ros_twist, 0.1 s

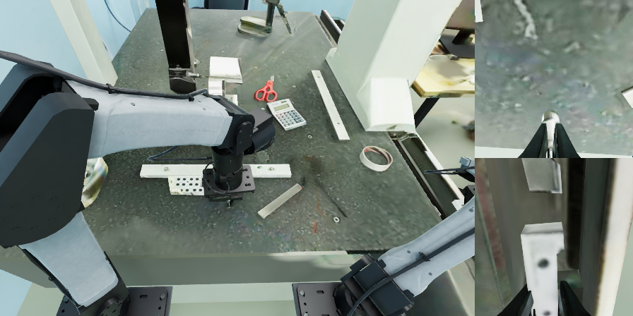R 172 -575 37, 0 -4 -100, -1 -100 4, 18. L 202 8 69, -1 0 -100, 11 -99 0, 7. Camera -84 5 559, 65 -3 -76, -3 -100 2

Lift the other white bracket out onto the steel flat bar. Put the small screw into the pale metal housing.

right_twist: {linear: {x: 0.010, y: 0.265, z: 0.039}, angular: {x: 0.03, y: -0.02, z: -0.03}}
right_gripper: {position: 0.000}
left_twist: {linear: {x: 0.073, y: 0.204, z: 0.016}, angular: {x: -0.02, y: 0.01, z: 0.77}}
left_gripper: {position: 0.000}
